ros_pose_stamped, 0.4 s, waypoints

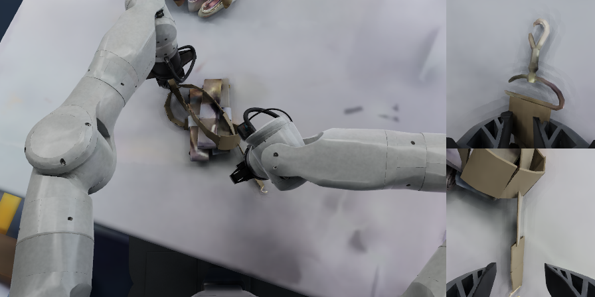R 305 -76 88, 14 8 -99, 55 -84 1, 39. L 532 130 18, -9 -4 -100, 43 -90 0, 13. Camera 149 3 869, 24 -1 -97, 0 -100 0
right_pose: {position: {x: 0.3050, y: -0.0762, z: 0.0882}, orientation: {x: -0.955, y: -0.285, z: -0.077, w: 0.018}}
right_gripper: {position: 0.0393}
left_pose: {position: {x: 0.5316, y: 0.1295, z: 0.0177}, orientation: {x: 0.974, y: 0.219, z: -0.048, w: 0.012}}
left_gripper: {position: 0.0125}

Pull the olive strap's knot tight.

right_pose: {position: {x: 0.3051, y: -0.0750, z: 0.0384}, orientation: {x: -0.955, y: -0.290, z: -0.067, w: 0.017}}
right_gripper: {position: 0.0399}
left_pose: {position: {x: 0.5315, y: 0.1294, z: 0.0177}, orientation: {x: 0.974, y: 0.219, z: -0.048, w: 0.012}}
left_gripper: {position: 0.0000}
